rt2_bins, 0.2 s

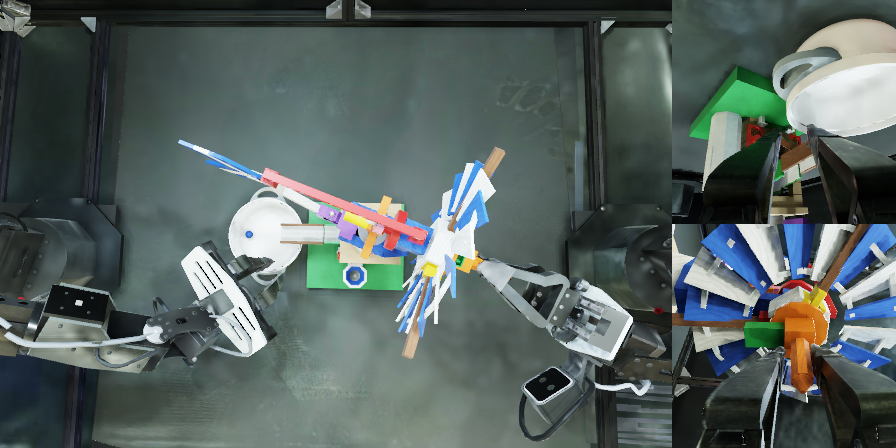R -1 -151 266, 39 92 0, -14 5 99, 16. L -12 100 89, 32 -39 -86, 79 61 2, 18. Camera 2 -4 694, 9 2 -100, 1 -100 -2

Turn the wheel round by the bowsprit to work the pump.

0 128 128 128 128 128 128 255 128 128 128 128 128 128 177
